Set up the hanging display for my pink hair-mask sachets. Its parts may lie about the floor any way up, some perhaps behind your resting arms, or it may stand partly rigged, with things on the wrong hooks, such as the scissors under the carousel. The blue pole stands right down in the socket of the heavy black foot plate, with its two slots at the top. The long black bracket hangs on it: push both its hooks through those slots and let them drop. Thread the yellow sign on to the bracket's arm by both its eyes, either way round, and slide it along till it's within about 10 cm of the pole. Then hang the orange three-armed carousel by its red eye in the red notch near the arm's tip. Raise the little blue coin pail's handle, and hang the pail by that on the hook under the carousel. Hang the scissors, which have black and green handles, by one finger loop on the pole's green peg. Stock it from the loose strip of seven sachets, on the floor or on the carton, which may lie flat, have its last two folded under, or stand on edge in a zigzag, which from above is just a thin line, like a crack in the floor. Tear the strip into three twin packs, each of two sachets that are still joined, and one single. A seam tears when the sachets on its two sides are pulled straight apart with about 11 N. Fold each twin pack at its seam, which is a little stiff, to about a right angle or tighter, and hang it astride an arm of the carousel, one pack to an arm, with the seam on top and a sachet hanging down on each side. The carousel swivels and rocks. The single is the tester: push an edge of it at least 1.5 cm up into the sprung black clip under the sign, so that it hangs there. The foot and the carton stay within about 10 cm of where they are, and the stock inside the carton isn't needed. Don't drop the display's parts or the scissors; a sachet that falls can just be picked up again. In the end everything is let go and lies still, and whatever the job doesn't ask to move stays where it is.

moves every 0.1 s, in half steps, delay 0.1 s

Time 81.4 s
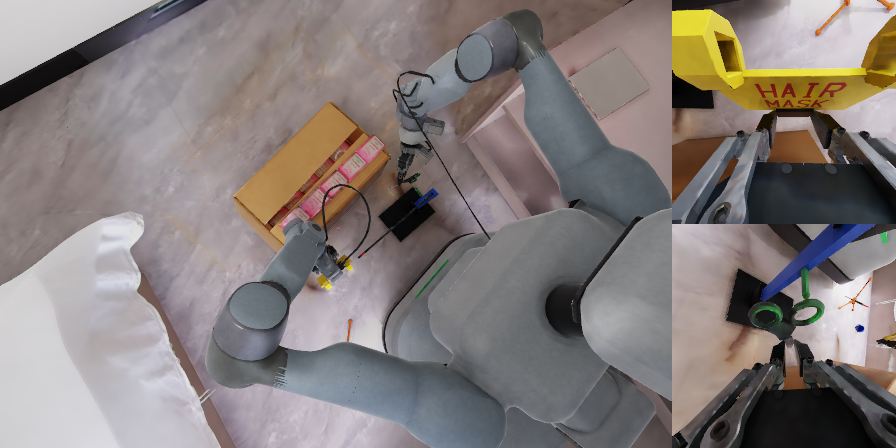C583 R553785323496576435457440432014e577643352 L496776250515597480426498432044e467624222

R498502490 L509498509
R496500494 L505500504
L504500502
L505500502
L506498501
L506498501
L504500500
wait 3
R507504494501502498490 L513498506497500501490
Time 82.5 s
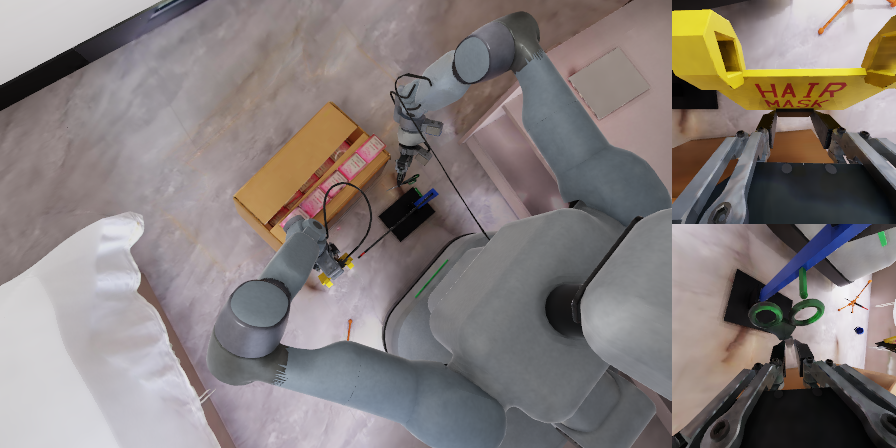C583 R552786321498576435458440432014e576643351 L497775252517597480425499434044e468624223

R514506489502504496490 L525498509497498503490
R520508480 L529498518
R520506480 L528500517
R520506480 L525500522
R520506480 L527500523
